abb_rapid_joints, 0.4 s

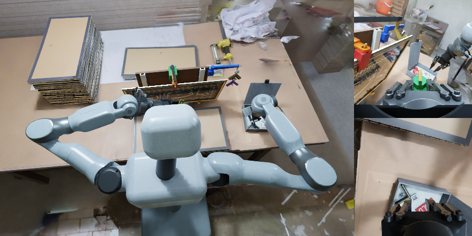R joints -13 -22 -21 119 -2 -5 -72, 346 -518 141, 27 -20 -94, 95 23 22, 31. L joints 131 37 -109 -126 -119 22 -1, 362 -104 324, 20 -91 -37, -89 -33 33, 28. Camera -193 -37 1215, 47 -3 -88, -9 -100 -1
T_ROB_R: MoveAbsJ [-12.6,-22.1,-20.6,119.1,-1.6,-5.2,-72.2], vmax, fine, tool0;
T_ROB_R: g_MoveTo 31.5;
T_ROB_L: MoveAbsJ [130.9,37.3,-108.6,-125.9,-118.7,21.6,-1.4], vmax, fine, tool0;
T_ROB_L: g_MoveTo 28.0;

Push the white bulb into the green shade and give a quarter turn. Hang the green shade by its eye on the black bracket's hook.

T_ROB_R: MoveAbsJ [-17.2,-16.5,-15.9,109.5,4.5,-13.5,-79.3], vmax, fine, tool0;
T_ROB_R: g_MoveTo 32.3;
T_ROB_L: MoveAbsJ [126.6,36.7,-108.1,-122.4,-113.3,26.0,8.7], vmax, fine, tool0;
T_ROB_L: g_MoveTo 0.0;
